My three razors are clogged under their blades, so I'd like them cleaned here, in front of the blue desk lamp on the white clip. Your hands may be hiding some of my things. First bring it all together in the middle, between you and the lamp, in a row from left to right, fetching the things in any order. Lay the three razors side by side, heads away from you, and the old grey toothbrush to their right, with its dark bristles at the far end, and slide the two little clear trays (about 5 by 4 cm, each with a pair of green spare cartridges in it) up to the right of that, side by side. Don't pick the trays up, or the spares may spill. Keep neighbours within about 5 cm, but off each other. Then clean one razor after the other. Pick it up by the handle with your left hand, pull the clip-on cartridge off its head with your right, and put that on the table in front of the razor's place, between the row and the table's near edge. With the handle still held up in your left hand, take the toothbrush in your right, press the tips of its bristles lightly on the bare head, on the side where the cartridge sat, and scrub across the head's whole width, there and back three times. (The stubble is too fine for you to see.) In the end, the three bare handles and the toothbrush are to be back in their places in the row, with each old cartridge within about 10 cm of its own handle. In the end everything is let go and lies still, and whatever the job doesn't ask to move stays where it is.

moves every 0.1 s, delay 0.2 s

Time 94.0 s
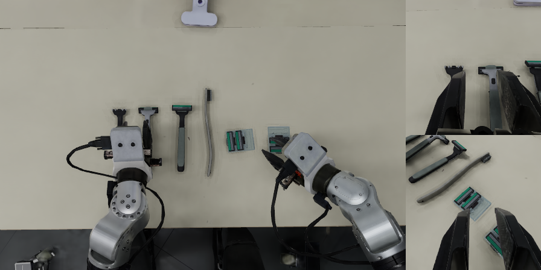C580 R524696279433554551562502578024e573660212 L465700290494546589600501506030e455692209

hold
hold
hold
hold
hold
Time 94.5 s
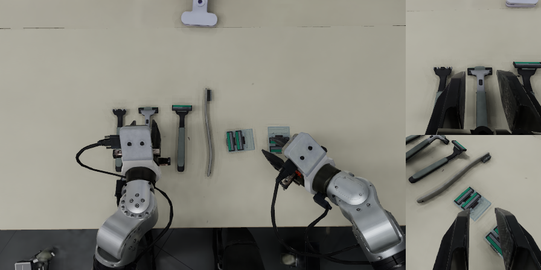C580 R524696279433554551562502579024e573660212 L468700290495546589600501505030e457692210

hold
L500504500499500500500
L500509501497500500500
Re500500500 L500507501e498500502
L500515502494500500500
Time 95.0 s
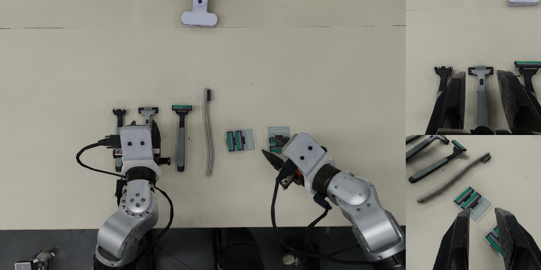C580 R524696279433554551562502579024e573660212 L468701290495547588600502505030e457692210

L500524503490500500500
L500530503488499500500
L500531501488500499500
L500524500493500499500
L500516500496500499500
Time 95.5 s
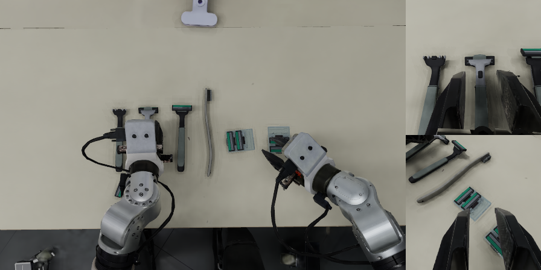C580 R524696279433554551562502578024e573660212 L469708291495556583600502505030e457691212

L499507500
L499503500
hold
hold
hold
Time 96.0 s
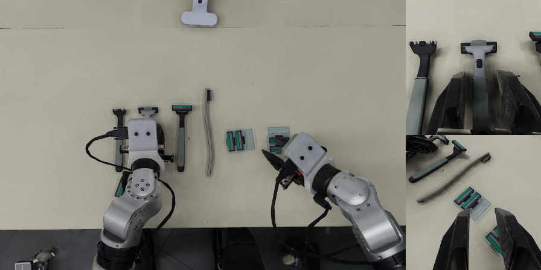C580 R524696279433554551562502578024e573660212 L469714291495560580600502505030e457691213

hold
R500500500500500500536 L499500500500500500470
R500500500500500500536 L499500500500500500470
R500500500500500500522 L499500500500500500484
R500500500500500500505 L499500500500500500488
L499500500500500500488
L500500499500500500488
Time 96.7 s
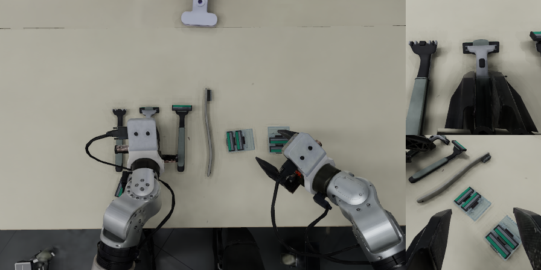C580 R524696279433554551562502578060e573660212 L469714291495560580600501505013e457691213

hold
R494498500501497501500 L500492500503500500490
R489495500501494501500 L500484500506500501490
R474490500503484503500 L500469499511504500490
R462487499503476505500 L502458498516509500490
R450484498503469507500 L504460495516520498490
R445485495502465508500 L508467491514529496490
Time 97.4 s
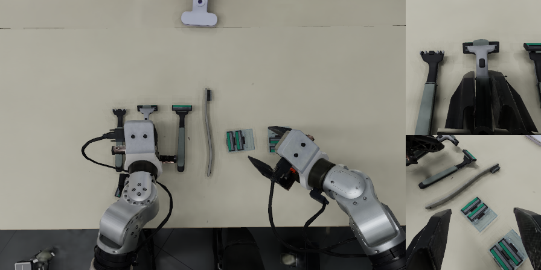C580 R516691280423549542548501588060e570661218 L467705291497551586600502502013e452691211

R444486494501464508500 L509475488511537495490
R447487494501465507500 L509478487510540494490
R458490495500471506500 L508480487509542493490
R468493496500477504500 L506480488509542492490
R483498497500487502500 L502482488508541491490
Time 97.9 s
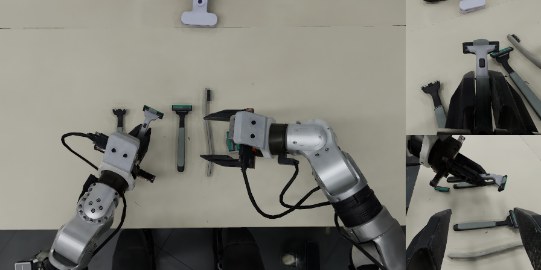C580 R493682279407537502502499600060e561665235 L470697286542539582589502454013e434687207

R492500498500494501500 L500482488507540490490
R497500498 L498482488507539490490
R497498499 L495483488506538491490
R496497499 L494487490505531493490
R496497499 L493491492504525495490
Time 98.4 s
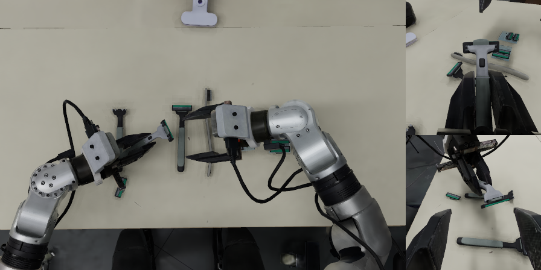C580 R488682279407535488487500599060e555666241 L474690280588524540542499409013e423679212

R497497499 L494495496502513497490
R498498499 L494496500501504498490
R499498499 L495496502
L496495504
L495495505502498498490
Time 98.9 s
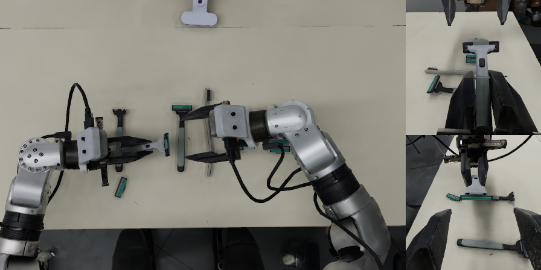C580 R488682278407534487486500599060e555666242 L474689276597519513513501401013e424678220

L495495505502498498490
L496495504
L498496503
L499498502
hold
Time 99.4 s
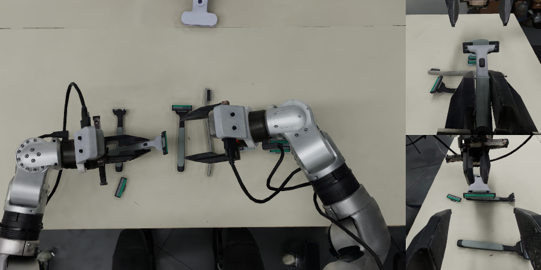C580 R487682278407534487486499599060e555666242 L473688277597517515515501401013e424678220

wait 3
R497502500
R494503500
R488506499499500499500
R483509499498501498500
R481511499498501497500
R481511498
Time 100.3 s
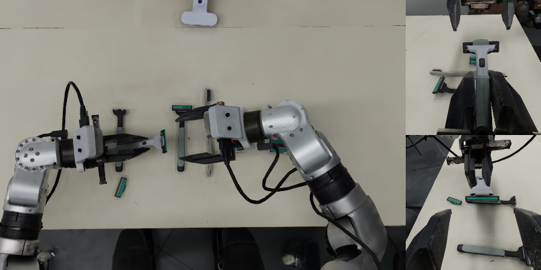C580 R484682278407533486486500599060e553666242 L473687277597517515515502401013e424678221

R486509498
R490507499
R495504500
R497503500
R499503500
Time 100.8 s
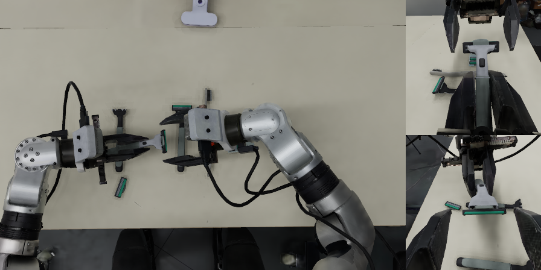C580 R478685277407535486486502599060e550668244 L473687277597517515515502401013e424678221

R499503500
R499503500
R499503500
R500502500
hold
hold
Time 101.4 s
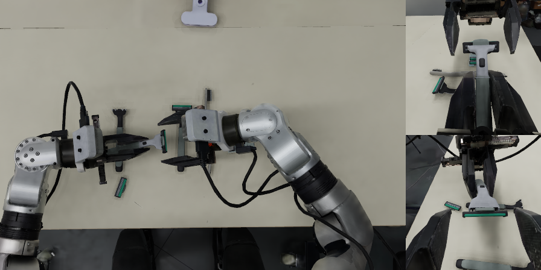C580 R478685277407535486486502599060e549668244 L473687277597517515515502401013e424678221

hold
R500500500500500500460
R500500500500500500460
R500500500500500500460
R500500500499500500464
R500500500499500500464
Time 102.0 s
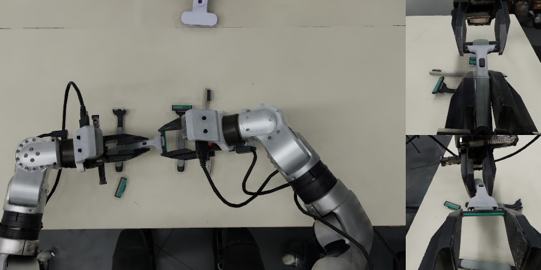C580 R478685277408536487486502599038e549668244 L473687277597517515515502401013e424678221

R500500500500500500464
R501500500
R502501500
R504501500
R507502501
R513503501
R518504502499501499490
R514509496499508497490
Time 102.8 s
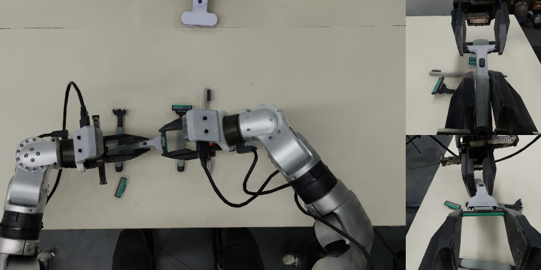C580 R478686277408536486486501599038e550668243 L473687277598517515514502401013e424678221

R506511489499513495490 Le495495500
R489519476499522491490 Le495495500
R475524469499528488490
R468530464498530486490
R468534464498529485490
